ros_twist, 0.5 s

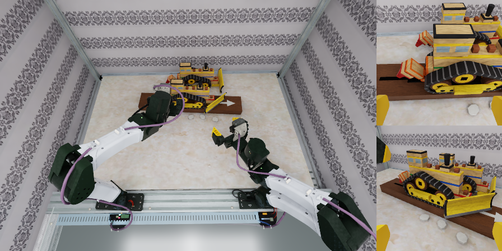R 274 -148 182, 89 46 -6, 46 -89 1, 93. L 393 96 208, 87 -14 -47, -13 -99 4, 92. Camera -102 2 848, 49 1 -87, -1 -100 -1

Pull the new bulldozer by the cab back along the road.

right_twist: {linear: {x: -0.001, y: 0.000, z: 0.001}, angular: {x: 0.00, y: 0.01, z: 0.00}}
right_gripper: {position: 0.093}
left_twist: {linear: {x: -0.022, y: 0.018, z: 0.005}, angular: {x: 0.00, y: 0.00, z: -0.01}}
left_gripper: {position: 0.092}
